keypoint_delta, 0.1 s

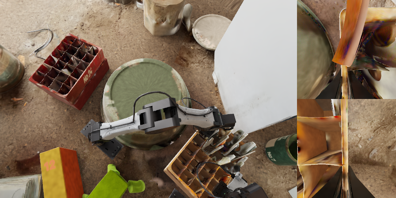R 323 850 -97, 11 99 12, 72 0 -69, 9. L 275 878 193, 10 99 10, 72 0 -69, 9. Camera 1055, 0 93 37, 100 0 0

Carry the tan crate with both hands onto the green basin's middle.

R506458510523496508510495521 L498438508508497520521497507
